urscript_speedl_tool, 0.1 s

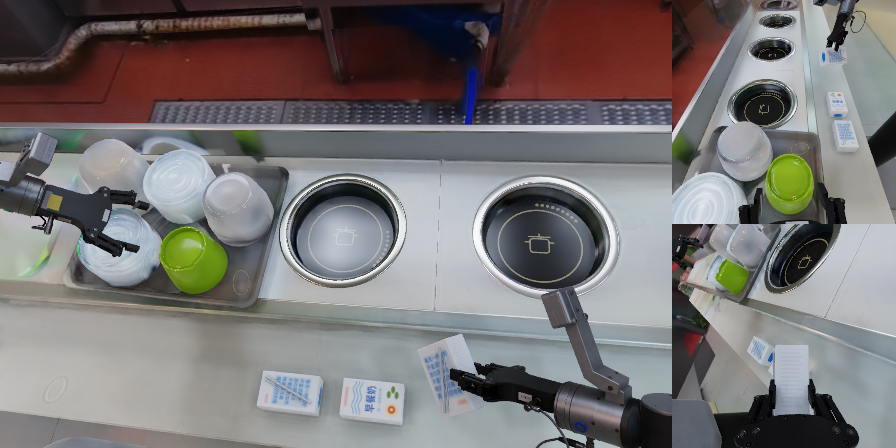R 67 785 172, -76 53 38, 65 68 35, 35. L -433 684 399, 73 68 -3, -5 1 -100, 70. Camera 961, -14 87 48, 99 16 0

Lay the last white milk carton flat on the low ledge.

speedl(in_tool([-0.102, 0.195, 0.017, 0.21, 0.67, 1.15]), a=5) # right
rq_move(167) # right
speedl(in_tool([0.000, 0.000, 0.000, 0.00, 0.00, 0.00]), a=5) # left
rq_move(0) # left
